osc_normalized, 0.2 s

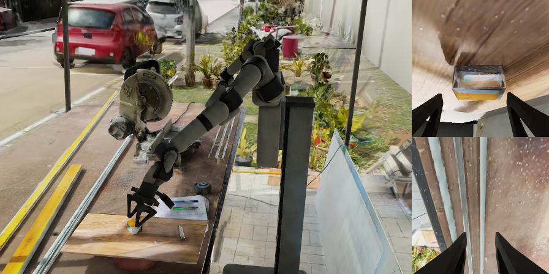R 271 -585 129, 0 -14 -99, 100 -1 1, 29. L 415 620 122, 39 31 -87, -63 78 0, 66. Camera 12 1789 853, 13 -93 -34, -99 -14 0

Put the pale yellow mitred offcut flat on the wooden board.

[0.000, 0.000, 0.000, 0.000, 0.000, 0.000, 0.34, 0.004, -0.014, 0.076, 0.003, 0.001, 0.003, -0.51]
